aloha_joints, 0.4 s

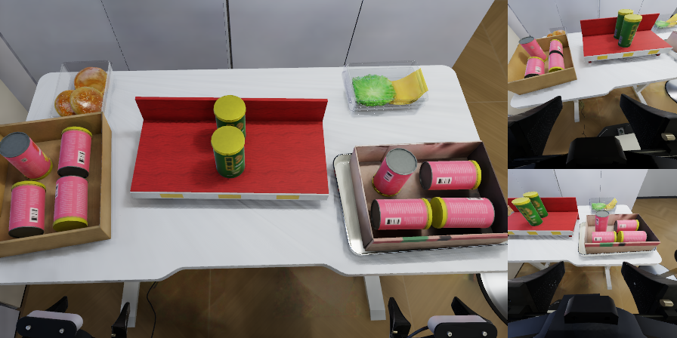R joints 1 0 -29 2 65 1, 104 -278 183, 84 3 -55, 2 -100 -2, 100. L joints -1 1 -27 -3 68 2, 97 272 163, 80 -3 -60, -7 -100 -5, 100. Camera -7 1 846, 48 1 -88, 1 -100 0
[-0.024, 0.010, -0.472, -0.054, 1.182, 0.037, 1.00, 0.021, 0.005, -0.498, 0.038, 1.140, 0.013, 1.00]

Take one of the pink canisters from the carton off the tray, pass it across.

[0.027, 0.216, -0.576, -0.026, 1.117, -0.007, 1.00, 0.021, 0.005, -0.498, 0.038, 1.140, 0.013, 1.00]
